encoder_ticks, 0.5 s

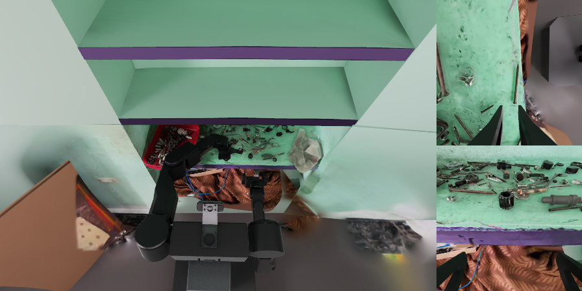R joints 4 6 0 -106 -6 -1 32, 444 -230 12, 94 1 -34, 1 -100 0, 99. L joints 74 2 -87 40 64 -51 -65, 528 -71 33, -1 -14 -99, -100 9 -1, 17. Camera -166 -35 1258, 54 1 -84, 1 -100 0
2092,2112,2047,845,1981,2040,2410,99,2887,2072,1053,2501,2774,1469,1308,17

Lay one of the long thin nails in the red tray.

2092,2112,2047,845,1981,2040,2410,100,2874,2093,1037,2477,2741,1456,1339,18
